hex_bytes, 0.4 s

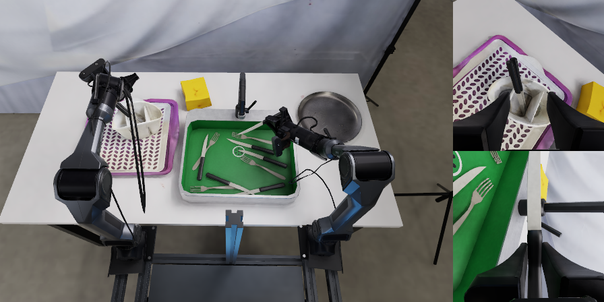R 153 830 562, -61 37 69, -20 -93 32, 15. L -356 710 592, -27 78 56, 78 -16 61, 42. Camera 974, 0 88 47, 100 0 0

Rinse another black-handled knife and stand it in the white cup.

9CA80884D800800800FFF67596173E71D6E49C393B
